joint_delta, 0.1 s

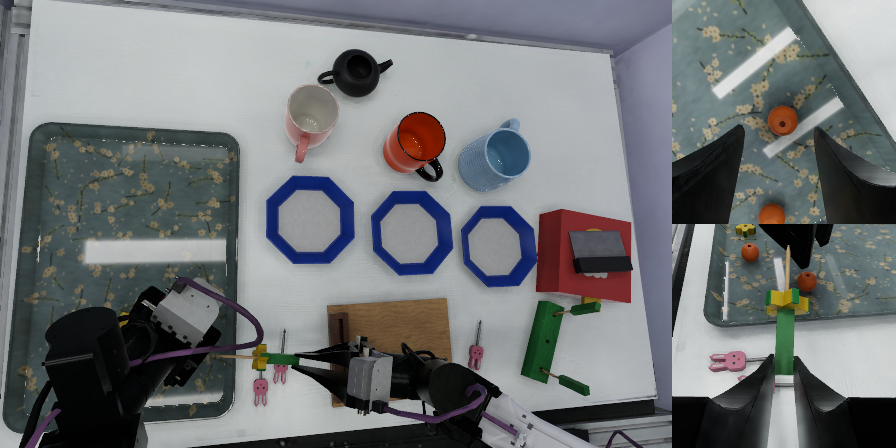R joints 56 107 39 60 -26 -5, 198 120 92, 13 98 -13, 99 -13 2, 13. L joints 7 65 38 -31 26 36, 258 284 75, 53 -38 -76, -59 -81 -1, 51. Camera 300 200 708, 15 -21 -97, -2 -98 21

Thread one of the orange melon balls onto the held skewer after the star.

R502502496506511500487 L502500501492501498499
